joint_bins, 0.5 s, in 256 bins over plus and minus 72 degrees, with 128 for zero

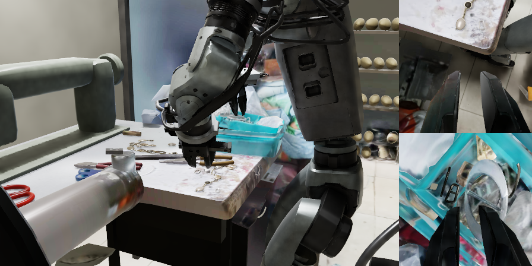R joints -67 -67 68 -21 2 1 74, 182 -108 90, -25 19 -95, 63 77 -1, 16. L joints -7 114 -78 11 -52 -60 -35, 100 288 91, 18 -56 -81, -95 -31 0, 17. Camera -154 808 311, 43 -86 -28, -90 -44 0

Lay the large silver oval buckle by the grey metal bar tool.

128 127 128 131 128 126 128 53 128 128 128 128 128 128 128 54
